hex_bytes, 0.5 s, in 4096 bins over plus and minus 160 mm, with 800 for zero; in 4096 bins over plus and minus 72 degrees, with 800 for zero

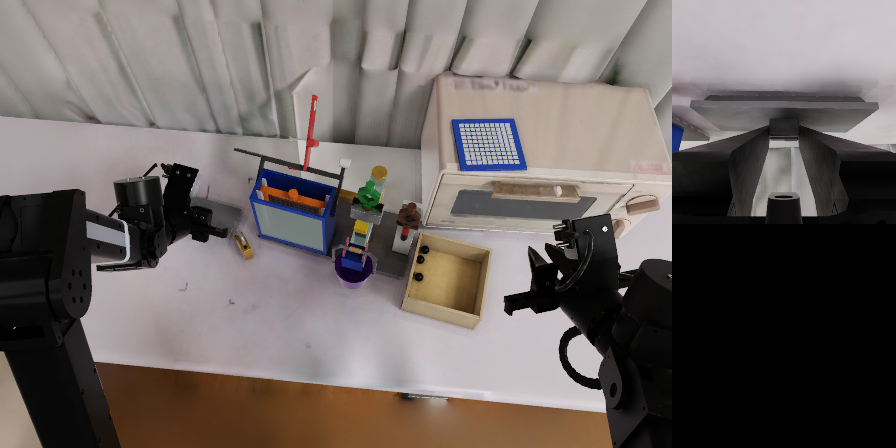R 264 571 273, -18 50 85, -98 0 -21, 22. L -246 793 462, 21 71 67, -95 0 30, 24. Camera 822, 0 87 48, 100 0 0

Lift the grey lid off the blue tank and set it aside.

800800800800800800BCE8078008247FE7FB80AFFF
